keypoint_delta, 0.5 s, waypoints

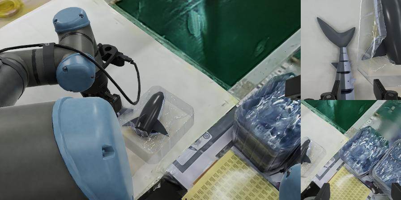R 282 469 329, 5 88 47, 100 0 -10, 87. L -122 818 519, 18 97 -15, 79 -24 -57, 52. Camera 899, 0 82 57, 100 0 0

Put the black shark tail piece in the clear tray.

L469515504497495491511498493
